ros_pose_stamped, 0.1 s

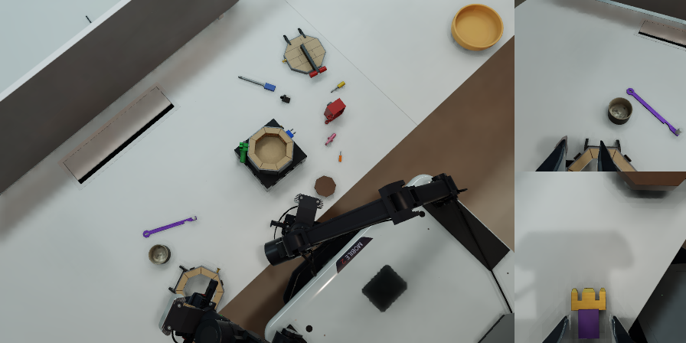R 209 49 13, 20 -33 -92, -85 -52 1, 32. L 274 414 245, 79 34 -50, 39 -92 0, 24. Camera 204 200 1200, 17 -13 -98, -69 -73 -2
right_pose: {position: {x: 0.2087, y: 0.0488, z: 0.0127}, orientation: {x: 0.856, y: -0.478, z: 0.169, w: 0.098}}
right_gripper: {position: 0.0318}
left_pose: {position: {x: 0.2745, y: 0.4141, z: 0.2447}, orientation: {x: -0.849, y: -0.174, z: -0.489, w: 0.101}}
left_gripper: {position: 0.0241}

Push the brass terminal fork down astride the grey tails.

right_pose: {position: {x: 0.2160, y: 0.0444, z: 0.0116}, orientation: {x: 0.853, y: -0.477, z: 0.186, w: 0.101}}
right_gripper: {position: 0.0317}
left_pose: {position: {x: 0.2745, y: 0.4140, z: 0.2445}, orientation: {x: -0.849, y: -0.174, z: -0.489, w: 0.100}}
left_gripper: {position: 0.0243}
